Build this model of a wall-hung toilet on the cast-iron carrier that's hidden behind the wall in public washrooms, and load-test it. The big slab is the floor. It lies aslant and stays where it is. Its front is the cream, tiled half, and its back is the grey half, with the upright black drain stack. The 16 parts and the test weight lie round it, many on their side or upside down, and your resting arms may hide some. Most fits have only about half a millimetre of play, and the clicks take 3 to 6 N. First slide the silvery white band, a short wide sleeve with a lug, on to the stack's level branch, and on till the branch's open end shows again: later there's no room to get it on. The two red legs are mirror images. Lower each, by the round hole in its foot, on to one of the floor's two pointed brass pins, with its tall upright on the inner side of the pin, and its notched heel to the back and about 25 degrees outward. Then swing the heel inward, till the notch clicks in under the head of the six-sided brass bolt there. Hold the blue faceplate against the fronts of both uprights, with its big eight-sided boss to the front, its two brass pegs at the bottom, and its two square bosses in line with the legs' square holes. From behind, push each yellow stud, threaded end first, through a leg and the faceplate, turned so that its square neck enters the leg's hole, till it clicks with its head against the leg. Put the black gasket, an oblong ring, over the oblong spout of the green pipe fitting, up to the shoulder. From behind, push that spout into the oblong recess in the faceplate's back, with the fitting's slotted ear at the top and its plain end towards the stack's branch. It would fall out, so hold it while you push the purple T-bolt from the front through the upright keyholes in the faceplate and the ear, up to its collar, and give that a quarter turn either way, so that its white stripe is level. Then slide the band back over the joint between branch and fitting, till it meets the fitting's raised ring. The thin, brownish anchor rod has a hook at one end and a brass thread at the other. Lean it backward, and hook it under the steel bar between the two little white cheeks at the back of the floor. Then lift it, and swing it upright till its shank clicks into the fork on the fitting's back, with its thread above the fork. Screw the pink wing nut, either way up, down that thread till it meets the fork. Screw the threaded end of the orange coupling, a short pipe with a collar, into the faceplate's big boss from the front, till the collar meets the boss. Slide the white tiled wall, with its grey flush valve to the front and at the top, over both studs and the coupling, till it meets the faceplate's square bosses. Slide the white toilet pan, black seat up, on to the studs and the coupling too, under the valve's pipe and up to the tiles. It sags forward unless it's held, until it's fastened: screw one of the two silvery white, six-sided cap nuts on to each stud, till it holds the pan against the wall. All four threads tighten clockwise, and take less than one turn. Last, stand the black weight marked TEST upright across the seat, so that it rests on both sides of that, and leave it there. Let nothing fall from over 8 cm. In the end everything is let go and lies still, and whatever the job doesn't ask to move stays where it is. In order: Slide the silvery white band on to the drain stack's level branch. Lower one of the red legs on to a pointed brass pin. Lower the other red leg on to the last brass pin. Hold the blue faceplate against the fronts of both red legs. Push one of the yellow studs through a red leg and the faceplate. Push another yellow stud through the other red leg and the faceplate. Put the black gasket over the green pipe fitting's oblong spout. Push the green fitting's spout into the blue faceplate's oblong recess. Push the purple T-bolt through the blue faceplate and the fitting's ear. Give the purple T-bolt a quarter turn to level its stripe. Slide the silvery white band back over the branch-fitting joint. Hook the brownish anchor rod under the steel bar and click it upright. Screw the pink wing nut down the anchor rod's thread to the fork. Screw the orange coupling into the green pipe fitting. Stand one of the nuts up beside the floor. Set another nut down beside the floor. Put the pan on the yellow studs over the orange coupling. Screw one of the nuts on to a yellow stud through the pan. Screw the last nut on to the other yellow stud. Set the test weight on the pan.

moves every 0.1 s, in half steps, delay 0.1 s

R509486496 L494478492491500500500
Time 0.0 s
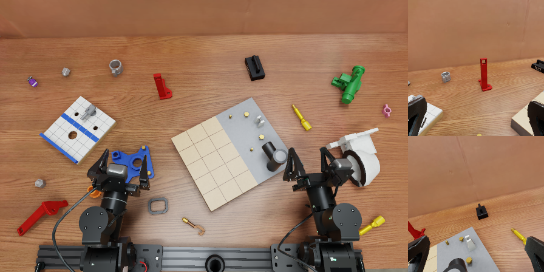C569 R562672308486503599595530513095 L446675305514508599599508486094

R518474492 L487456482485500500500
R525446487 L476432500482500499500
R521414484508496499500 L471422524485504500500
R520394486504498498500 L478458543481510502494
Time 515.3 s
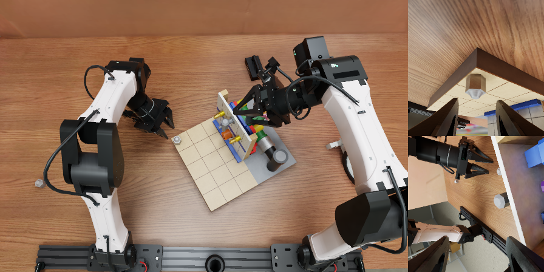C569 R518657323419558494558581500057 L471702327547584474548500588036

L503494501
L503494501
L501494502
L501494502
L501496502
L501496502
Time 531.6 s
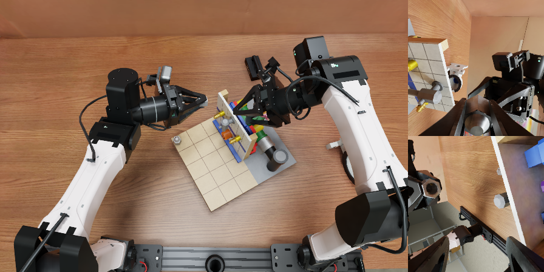C569 R518657323419558494558581500057 L497655328593523529522403506022

L490500502
L488502503503494501490
L489502505503494503490
L493500503503494503490
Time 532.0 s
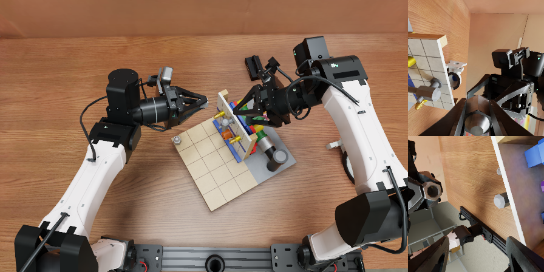C569 R518657323419558494558581500057 L497655328594522527521402506022

L493496503503494503490
L493496503503494503490
L495496502503496501490
L495496502
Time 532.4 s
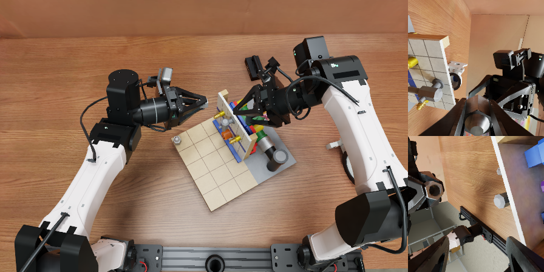C569 R518657323419558494558581500057 L497655328593523528522403506022

L496496500
L496496502
L498496501
hold
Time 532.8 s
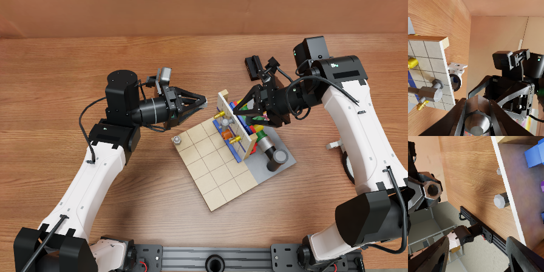C569 R518657323419558494558581500057 L497655328593523529522403506022

hold
R528488498506500493500 L501502497500500511490
R556476499512500488500 L504506494496502521490
R553476505517500488500 L506490499506502519490
R564480511531498486500 L510474502518504520490
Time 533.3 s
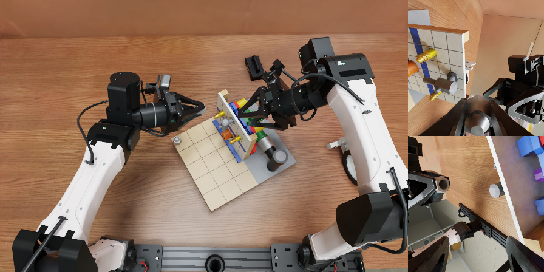C569 R522655321421560493561579498057 L495659326591532528528405515022

R572486498536496484500 L512488492512504526490
R573482496536498484500 L513490490510506526490
R577484487540496482507 L516490486512506527490
R583496480537496479507 L515494480512506532490
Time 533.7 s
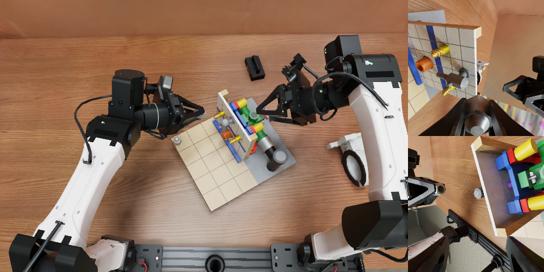C569 R533653322425566503566575509059 L495661323586544526541410517022

R580508479530496480500 L516500477511506528490
R581514476527496477505 L514500478512506527490
R582518474524494476505 L513504475509504529490
R589522473523496474500 L514510467507504530490
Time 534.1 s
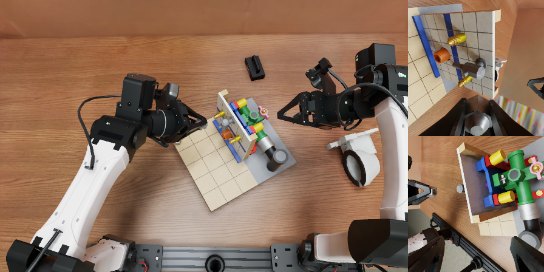C569 R546652320431571514572567518067 L496665317578558522556419517022

R561516479518494481500 L512498483509502520490
R560520477515494480505 L511502480507502521490
R566522472512496479505 L511516471503502525490
R584526468512498477500 L514524458502504530490
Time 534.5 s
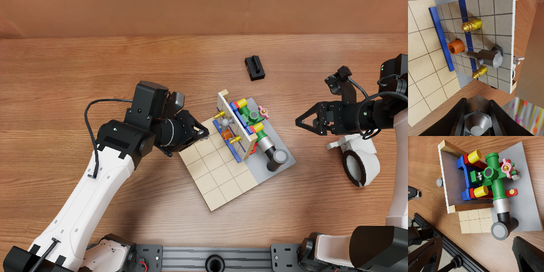C569 R557654317438575521578558524071 L497668312570568521566427516022

R558520474510496482500 L509514476505502520490
R558522474507494481505 L505524472501500522490
R564526471507494481505 L504540461496498526490
R580530468508496479500 L509552448492500532490
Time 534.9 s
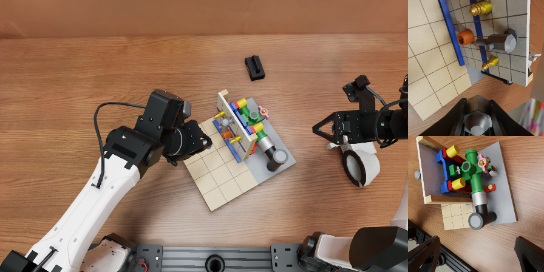C569 R568657315445579525583550526075 L498671306562576520575435513022

R556524473505494482500 L505538467495498522490
R553524472503494483505 L502538471495496524490
R561528470502494484505 L502546462494494527490
R577536465501498482500 L506556449492496532490
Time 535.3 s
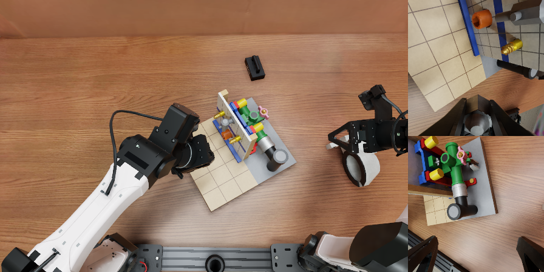C569 R579660312451583528587542527080 L499677299552584516583446513022

R554530473501496487500 L500540467495494524490
R554536473498494490505 L499542474495494524490
R561540475496494491505 L499552470495494528490
R576550470494496492500 L502566455492496535490
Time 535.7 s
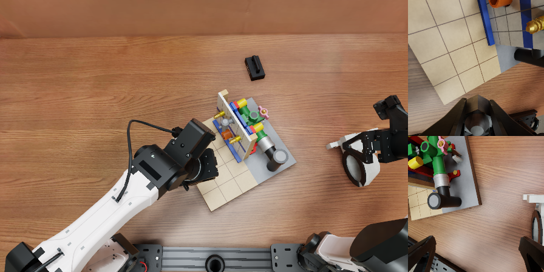C569 R588663308457585530589536527084 L500682293542590515589456513022

R553540476495494494500 L500554471493494527490
R554542478495494494500 L498554477493494527490
R558544478496494495500 L497560475493494529490
R574554473492496497500 L500572465492496535490
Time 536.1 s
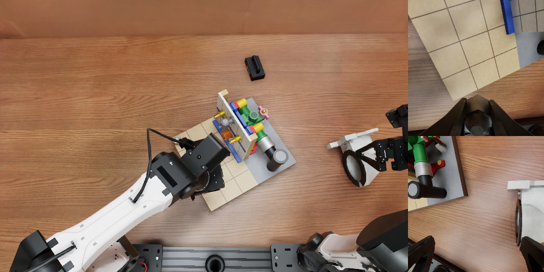C569 R597667305459587528590534527085 L500688288532594512593467514022

R552544479493496499500 L497556475494496527490
R551544481497494497500 L496552482496494526490
R556546483500494496500 L495556485497496528490
R568560480 L495568480493496534490
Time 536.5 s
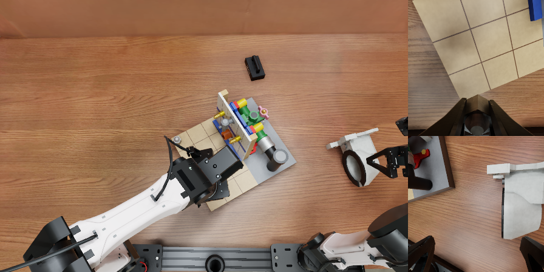C569 R606674302460588526590534526085 L501696284520598509597479514022

R559568484503496492500 L495566485494496531490
R545566488506496489500 L496554491497496528490
R526558488505496491500 L498542495499498522490
R517552488504496494500 L500534496499498518490
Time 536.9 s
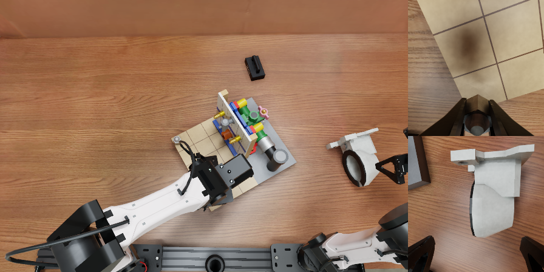C569 R617684302465589530592527528085 L500706281504600505599495515022

R512540488 L504522498501498513490
R503536492502498499500 L504514500501498508490
R500534496 L505508502502498505490
R494534496500500500500 L507506501
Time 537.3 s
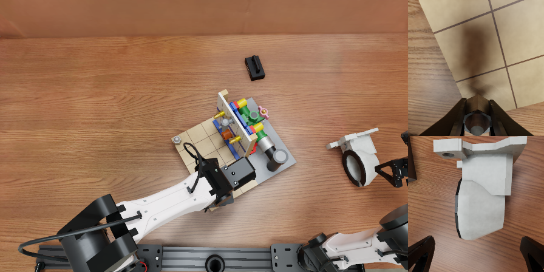C569 R620689302469589532593522530085 L499708281500600504599500515022

R493528499502500499500 L507506501
R491526500 L506506499
R491522500502500499500 L507502501
R492520501 L508498503
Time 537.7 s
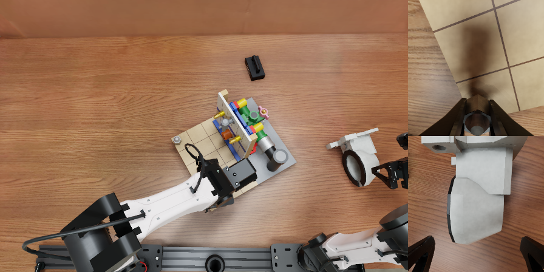C569 R620693302470590533593520530085 L499709280498600504599502515022

R488514499 L506496504
R490506498 L503498501
R491504500
R491502500
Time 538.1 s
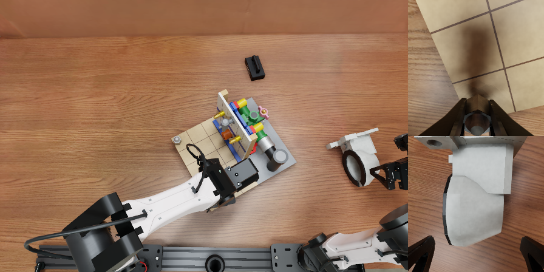C569 R620695302471590534593519530085 L500709281498600505599502516022

R491502500
R491502500
R494500501
R496496502
R496496502
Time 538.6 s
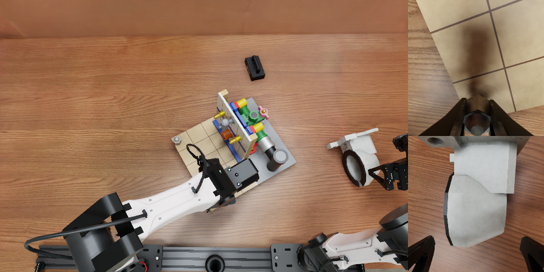C569 R619696302470590533593520530085 L500709281498600505599502516022

R498496501
hold
hold
hold
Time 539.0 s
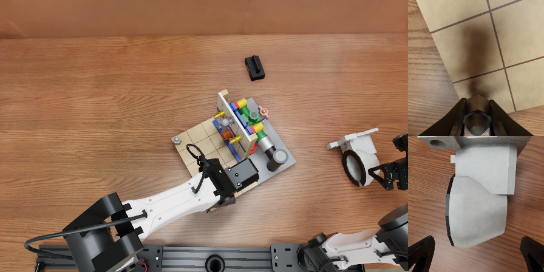C569 R619695302471589534593519530085 L500709281497600505599502516022

L501506502
L499512503497498497490
L497512503
L496514500
L495520498496500495490
L491520495
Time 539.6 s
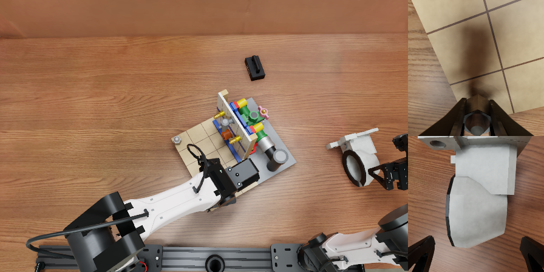C569 R619695302470589534593519530085 L501710281499600506599500516022

L485518491494500501490
L482516490493498503490
L483514492492498501490
L483514492494498501490
L485514491494498501490
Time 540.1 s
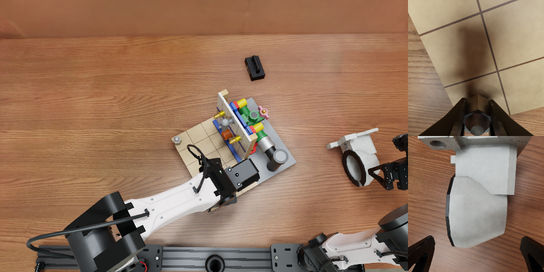C569 R619695302470589534593519530085 L501711281500600506599499516022

L489512494
L495504498
L497502499
hold
